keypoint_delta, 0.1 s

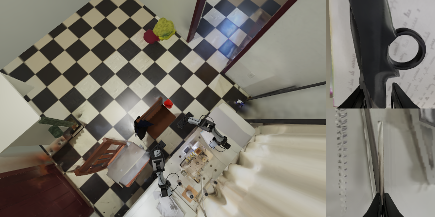R 49 1744 -422, 28 92 -26, -78 6 -63, 5. L 584 1744 43, 7 100 7, -68 0 73, 27. Camera 1779, 0 97 23, 100 0 0

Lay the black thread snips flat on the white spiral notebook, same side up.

R498472494500494478507492483 L497475509515501486506496493
